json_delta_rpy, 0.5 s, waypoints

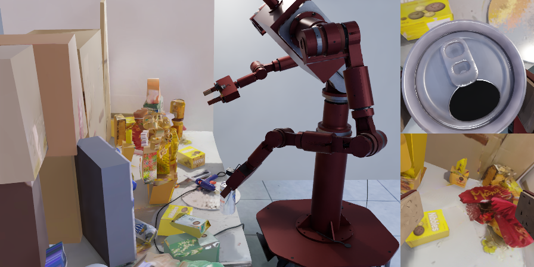R 270 -417 313, 92 1 -40, 15 -94 31, 74. L 276 254 150, 47 -34 -82, -59 -81 0, 57. Camera 537 1776 934, -10 -93 -34, -99 10 0

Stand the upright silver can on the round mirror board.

{"left": {"position": {"x": 16.2, "y": -144.5, "z": -16.6}, "rotation": {"roll": -0.1, "pitch": -0.1, "yaw": -10.9}, "grip": 0.21}}
